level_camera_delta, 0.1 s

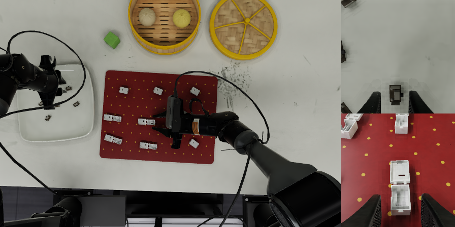R -37 670 7, -85 52 5, 6 1 100, 30. L -325 653 112, 0 100 0, -8 0 100, 20. Camera 696, 1 100 5, 100 -1 0

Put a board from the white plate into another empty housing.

R498509500500501500501 L502520499500500500501
